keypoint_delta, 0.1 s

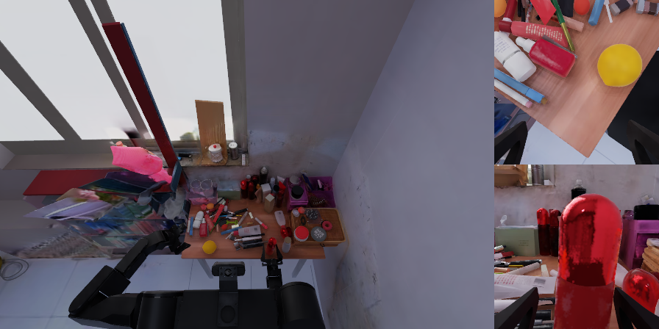R 96 1165 406, -6 -19 98, 100 0 7, 64. L -348 1108 429, 47 82 33, 57 0 -82, 85. Camera 1241, -2 77 64, 100 2 0

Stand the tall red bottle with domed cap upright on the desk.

R500498494496497500505498500 L500500500503500496498500504
